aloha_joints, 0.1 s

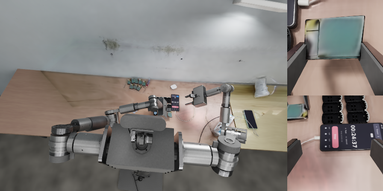R joints 136 -57 -99 -78 79 112 -67, 457 -321 147, 2 64 -77, 100 -4 -1, 62. L joints -119 -115 163 -74 -26 76 10, 370 -184 47, 1 -48 -88, -100 -2 0, 44. Camera -125 -10 1236, 48 3 -88, 9 -100 1
[-2.079, -2.003, 2.839, -1.293, -0.456, 1.335, 0.177, 0.55, 2.381, -0.991, -1.734, -1.356, 1.374, 1.948, -1.164, 0.77]

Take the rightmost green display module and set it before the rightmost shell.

[-2.078, -2.002, 2.842, -1.286, -0.458, 1.329, 0.175, 0.41, 2.381, -0.991, -1.733, -1.356, 1.375, 1.949, -1.164, 0.76]
